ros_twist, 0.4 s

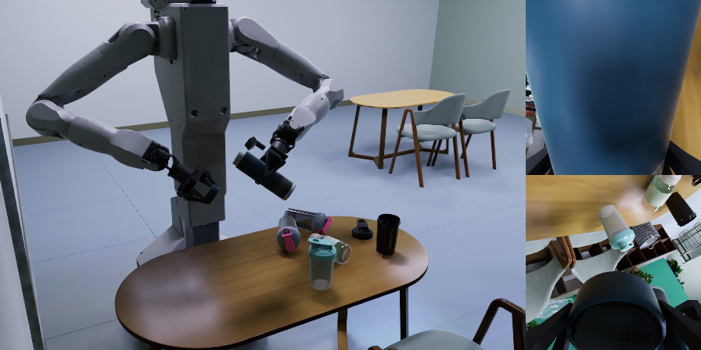R 414 -116 305, 52 65 -56, -47 76 44, 65. L 539 18 386, 52 -72 -46, -72 -9 -69, 65. Base. Head 0 64. Camera 1843 -679 932, -83 44 -34, 47 88 0

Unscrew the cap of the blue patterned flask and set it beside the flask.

right_twist: {linear: {x: -0.007, y: -0.024, z: -0.077}, angular: {x: -0.19, y: 0.21, z: -0.10}}
right_gripper: {position: 0.024}
left_twist: {linear: {x: 0.016, y: -0.117, z: 0.017}, angular: {x: -0.26, y: 0.13, z: -0.04}}
left_gripper: {position: 0.025}
cmd_vel: {linear: {x: 0.000, y: 0.000}, angular: {z: 0.000}}
head: {pan: 0.00, tilt: 0.00}
